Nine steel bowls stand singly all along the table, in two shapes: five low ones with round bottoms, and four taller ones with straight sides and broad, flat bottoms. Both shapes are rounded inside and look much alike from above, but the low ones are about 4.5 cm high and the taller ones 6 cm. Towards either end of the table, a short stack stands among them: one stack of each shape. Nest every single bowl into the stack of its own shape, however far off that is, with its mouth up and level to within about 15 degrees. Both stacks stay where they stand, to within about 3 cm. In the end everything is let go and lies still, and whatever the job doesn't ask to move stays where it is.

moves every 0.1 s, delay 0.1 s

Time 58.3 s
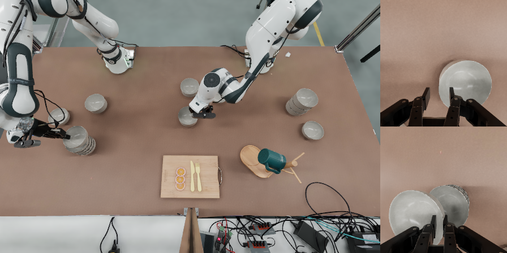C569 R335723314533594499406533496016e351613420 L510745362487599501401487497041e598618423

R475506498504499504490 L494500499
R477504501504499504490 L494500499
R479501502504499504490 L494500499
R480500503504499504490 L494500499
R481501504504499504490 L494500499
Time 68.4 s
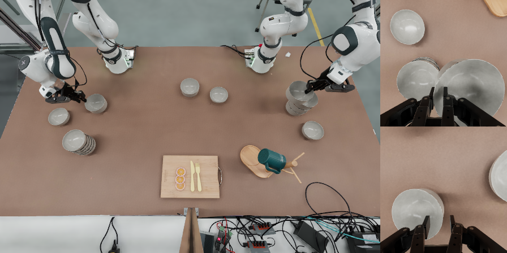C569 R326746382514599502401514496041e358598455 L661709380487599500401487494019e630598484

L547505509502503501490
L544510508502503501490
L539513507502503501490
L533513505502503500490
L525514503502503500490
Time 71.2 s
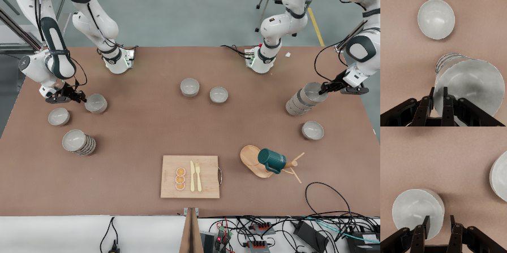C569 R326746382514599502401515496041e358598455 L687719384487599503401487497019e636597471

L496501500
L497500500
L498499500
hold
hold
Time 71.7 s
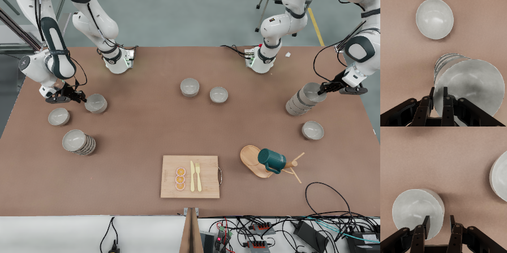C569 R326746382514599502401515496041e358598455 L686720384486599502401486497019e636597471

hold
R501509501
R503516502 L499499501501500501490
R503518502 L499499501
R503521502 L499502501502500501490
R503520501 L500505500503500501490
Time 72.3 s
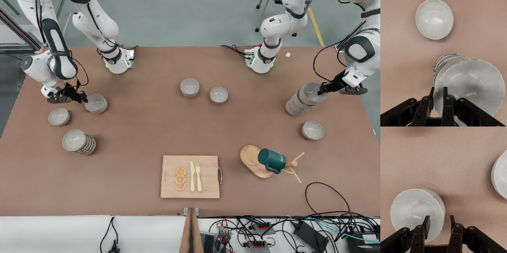C569 R327748383514599501401514497041e358598454 L685720384486599502401486496019e636597470

R503519500 L500507500503500501490
R502515499 L500507500503500501490
R502513499 L500508500503500501490
R502512498 L500509499
R502512498 L501510499
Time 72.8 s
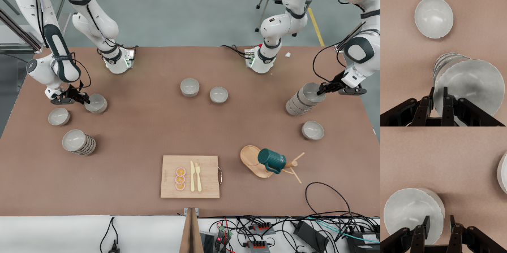C569 R327753384514599501401514497041e357599450 L685721384485599503401485496019e636597470

R502511498 L501509498
R502511498 L501509499
R502510498 L500509500
R502508498 L500507500
R501507498 L500506500
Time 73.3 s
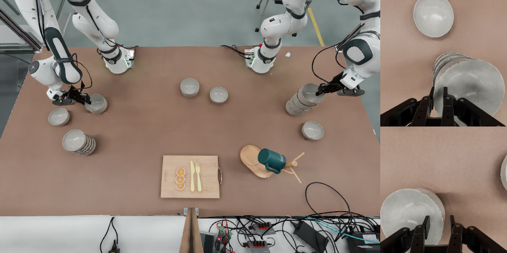C569 R328756384514599501401515497041e356599447 L685723385485599504401485496019e636597468

R501505498 L501504499
R501504498 L501504499
R501504498 L501504499
R501504498 L501504499
R501504498 L501504499
R501504498 L501503499
R501504498 L501503498
R500504498 L501503498
R500503498 L501502498
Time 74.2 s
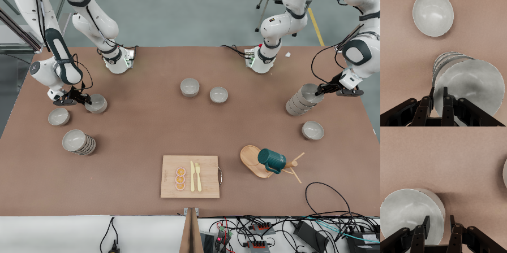C569 R328756384514599501401514497041e356600446 L685724385485599504401485496019e636597468

R499501498 L501501499
R498500498
R498499497
R498499497
R498499497
R498499497
R498499497
R498499498
R498500499
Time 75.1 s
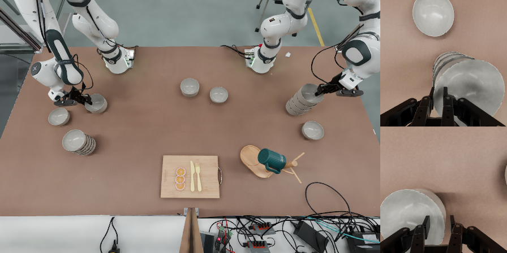C569 R328757383514599502401514496041e356600445 L685724385485599505401485496019e636597467

hold
L501499498
L501499498
L500499498
hold
hold
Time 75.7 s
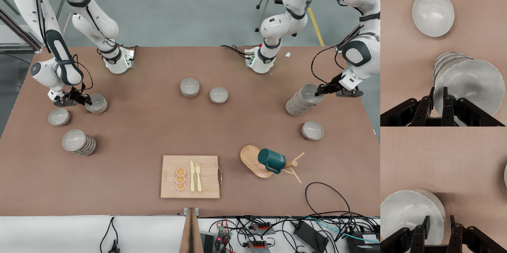C569 R328757383514599502401514496041e356600445 L685725384485599505401485496019e637597467

hold
hold
hold
hold
hold
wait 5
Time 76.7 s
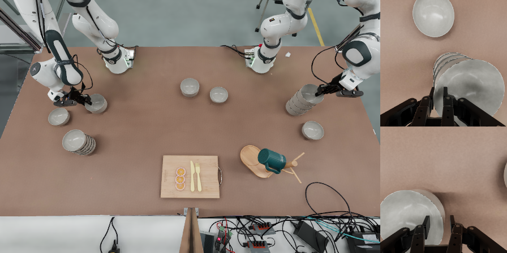C569 R328757383514599502401514496041e356600445 L685725384485599505401485496019e637597467

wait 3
R500499500500500500460 L500499501500500500523
R500499500500500500460 L500499501500500500523
R500499500500500500460 L500499501500500500523
R500500500500500500476 L499499501500500500514
R500500500500500501485
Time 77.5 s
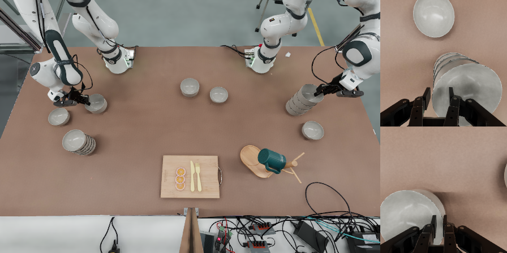C569 R328757383515599502401515496015e356600445 L685724384485599505401485496040e637597467

R500500501500500501484
R500500501500500501485
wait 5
R500495501 L500495501
R500489500 L501489500
R504479500 L503478500
R508468500 L505467499
R520460501 L508460493
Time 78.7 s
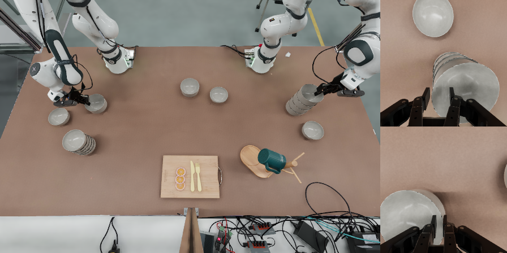C569 R328756383514599503401514496015e356600446 L685722384484599505401484496041e637597467

R530455501 L511456489499500500500
R540457503 L515467479
R546462506 L517479470500500501500
R548469509 L517496462500500502500
R548474510 L519510457
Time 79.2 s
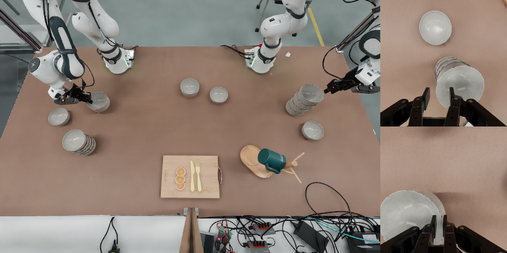C569 R340745381516599502401516496015e361597458 L688708378483598502402483496041e636598468

R547478510 L522523455501501503500
R547480509 L524530455502501503500
R547482508 L525533455501501503500
R548483507 L526534456
R549484506 L526535457500501502500
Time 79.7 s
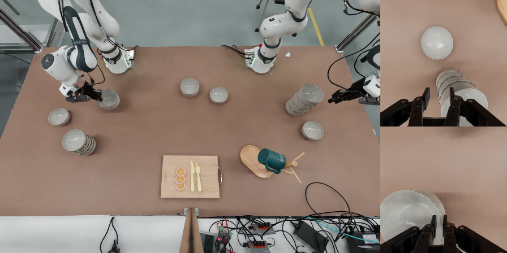C569 R358741382514599503401514495015e365597468 L692713365478598502403478496041e641600452

R550485506 L526536459499501502500
R550486506 L526538461
R550487506 L527540463499501502500
R549488506 L526543465
R549489506 L525545466498501502500
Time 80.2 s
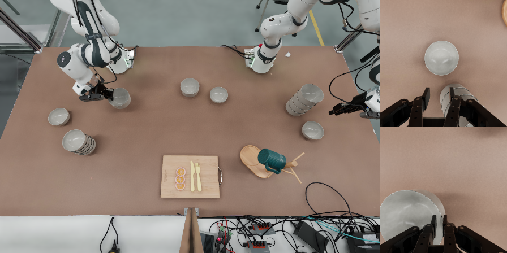C569 R376739383513599503401514494015e368597472 L697723352474597501404474496041e645606436

R548490505 L522548469
R548491503498502499490 L519551472
R549491500497502499490 L515550477499500501500
R549492498497502499490 L511548482
R550494497497503499490 L509541487
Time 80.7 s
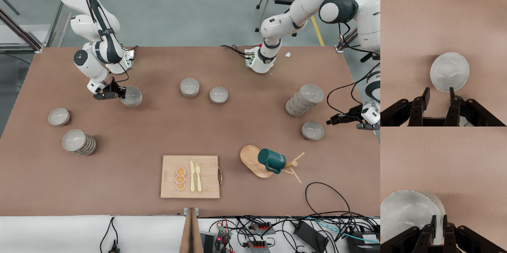C569 R394738386514599504401514494015e369597473 L700738344471596500404471496041e650615423

R551496496498503499490 L508534491
R551499496 L507524493
R552503495 L508516494
R553506494 L508511495
R554509494 L509509496
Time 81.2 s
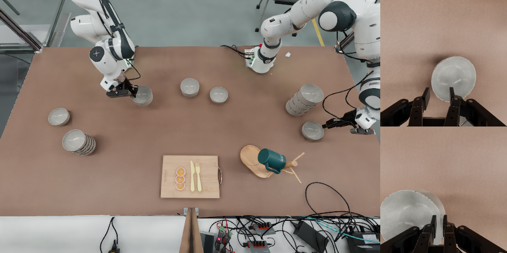C569 R411737387513599501401513494015e371597472 L700745342471596501404471496041e651619419

R555511494 L508509496
R555513494 L508510497
R551516494 L507510497
R544517494 L507510497
R535517494 L507510497
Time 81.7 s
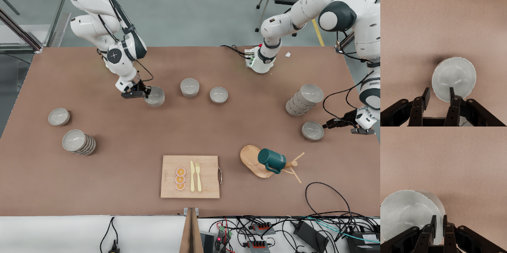C569 R429740387515599502401515495015e375597463 L700745342471596501404471496041e651619419

R527517493 L507510497
R520516493 L507510497
R516515493 L505508498
R513512494 L503505498
R512509494 L501502497
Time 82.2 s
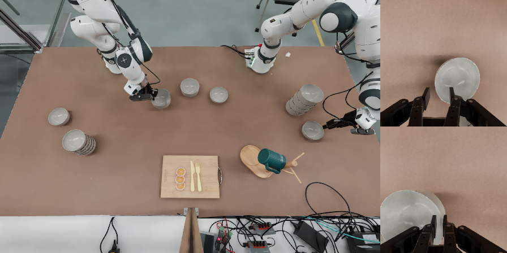C569 R437746387515599502401515496015e378599452 L702747341471596499404471497041e653620418

R510508495 L501501497
R509508495 L501500498
R508508495
R507508495
R507505495
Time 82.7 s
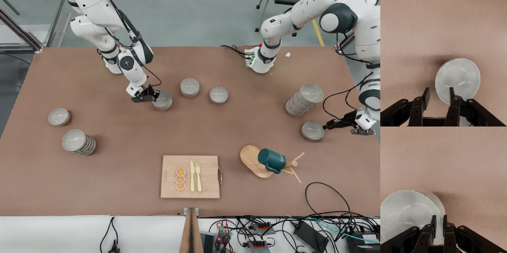C569 R438750387514599503401515496015e379600448 L702747341471596499404471497041e653620418

R506503495
R506501494
R505499494
R505499494
R505499494
R505499494
R505499494
R505499495
R504499495
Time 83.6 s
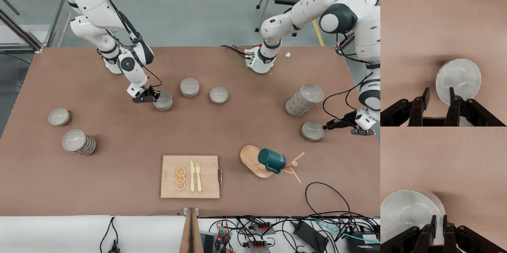C569 R439751387515599503401515496015e379601446 L702748341471596499404471497041e653620418

R504500496
R503500496
R503500496
R503500497
R503500497
R503500497
R503500497
R503500497
R503500497
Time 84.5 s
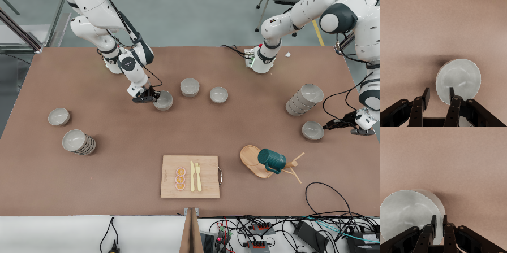C569 R440751386514599502401515496015e379601446 L702748341471596499404471497041e653620418

R502500498
hold
hold
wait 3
R499500497 L497510500
R499500496501500499490 L495519499
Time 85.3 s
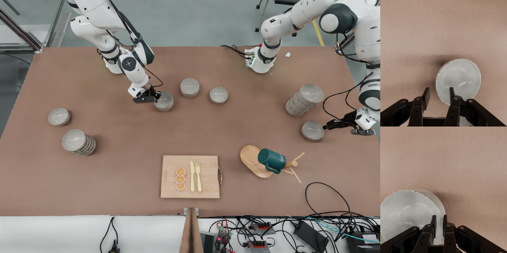C569 R440751386515599502401515496015e380601445 L702748341471596499404471497041e653621417

R500505496 L493526499
R500511496 L491530500
R501515498 L491528501
R501518499 L492523502
R500516499 L493516503
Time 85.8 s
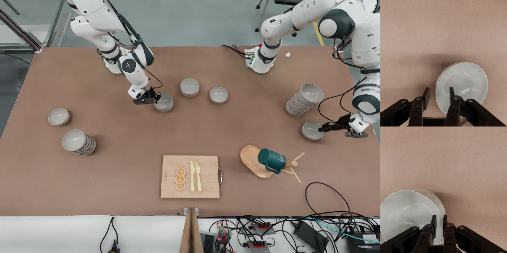C569 R440753385515599502401515496015e380602442 L701756340471596499404471497041e654624414

R499513498 L494510503
R498508497501500499526 L496505503500500500460
R497503497501500499526 L496502504500500500460
R497501497500500500526 L496501504500500500460
R497500499500499500516 L496501504500500500475
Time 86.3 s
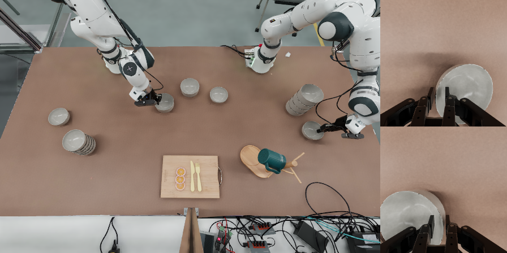C569 R441757385516599503401516497031e381604438 L700759339472596499404472497022e654625413

R497501500 L496500505500500500482
R497501501 L496500505500500500482
R497501501 L496500505500500500482
R497501501 L496500505
R497501501 L496500505
R497501501 L496499505
R497501501 L496499505
R497501501 L496499505
R496496501 L496494505
